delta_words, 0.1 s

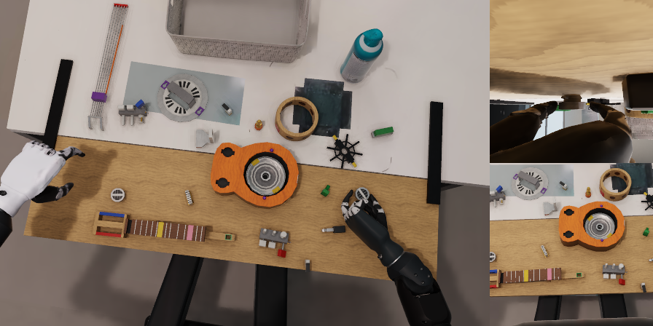R 284 1024 132, 18 50 85, -98 -1 21, 41, tips -17 90 168, -16 152 178, -33 104 137, -39 104 115, -53 104 115. L -347 863 159, 52 85 -2, 45 -26 85, 60, tips 41 96 150, 42 176 145, 50 116 106, 63 116 91, 86 113 82. Camera 1038, 0 98 20, 100 0 0

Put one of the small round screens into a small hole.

R right 1 up 1 away 3 tipaway 0 open 5t500500500i500499500 L right 0
